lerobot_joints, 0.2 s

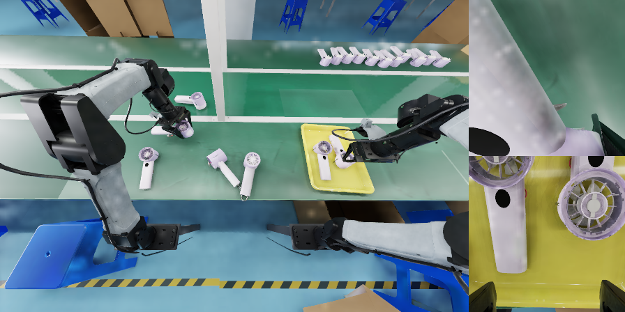R joints -28 89 72 -69 -2 -27, 255 -438 121, 8 -1 -100, -2 -100 1, 67. L joints -6 128 113 -83 18 -70, 398 217 87, -15 -30 -94, 91 -42 -1, 63. Camera 52 12 550, 44 -1 -90, 0 -100 2
{"right_j1.pos": -27.7, "right_j2.pos": 89.3, "right_j3.pos": 72.1, "right_j4.pos": -68.7, "right_j5.pos": -1.7, "right_j6.pos": -26.6, "right_grip.pos": 68, "left_j1.pos": -5.7, "left_j2.pos": 128.1, "left_j3.pos": 113.5, "left_j4.pos": -82.7, "left_j5.pos": 18.3, "left_j6.pos": -69.7, "left_grip.pos": 64}

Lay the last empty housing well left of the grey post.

{"right_j1.pos": -21.9, "right_j2.pos": 79.3, "right_j3.pos": 63.6, "right_j4.pos": -64.2, "right_j5.pos": -4.0, "right_j6.pos": -22.9, "right_grip.pos": 68, "left_j1.pos": -0.2, "left_j2.pos": 128.9, "left_j3.pos": 113.8, "left_j4.pos": -82.9, "left_j5.pos": 16.8, "left_j6.pos": -62.6, "left_grip.pos": 23}
